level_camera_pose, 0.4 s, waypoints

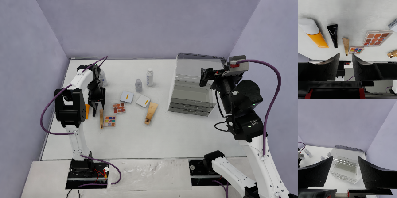R 256 502 447, -11 -7 99, 99 -5 11, 86. L -276 878 482, 2 99 -12, 99 -1 13, 41. Camera 940, 1 85 52, 100 -1 0
R564625362489493599599495511086 L431720371502599488599499513041

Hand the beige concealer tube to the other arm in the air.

L431731369502599487599500515041
